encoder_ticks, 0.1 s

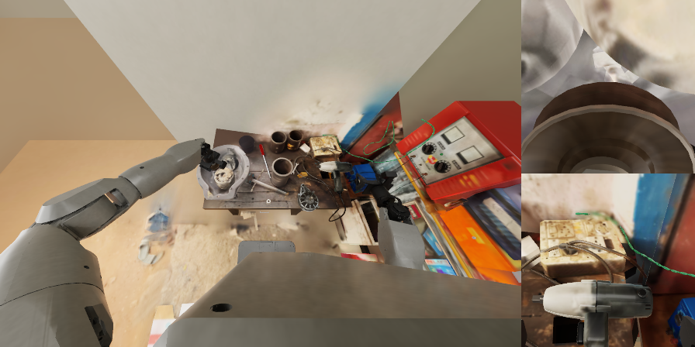R joints 27 -15 -23 109 -16 -17 15, 461 -462 281, 94 -2 -35, -2 -100 3, 89. L joints 45 50 -75 -75 -27 5 59, 596 351 145, 12 5 -99, -91 41 -9, 74. Torso joints -83. Base. Camera 159 61 924, 44 0 -90, 0 -100 0
2360,1881,1791,3290,1869,1853,2222,89,2565,2621,1195,1191,1739,2106,2716,74,-83,0,0,2048

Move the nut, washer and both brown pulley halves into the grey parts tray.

2360,1881,1791,3290,1869,1853,2222,89,2560,2614,1192,1203,1737,2101,2706,58,-83,0,0,2048
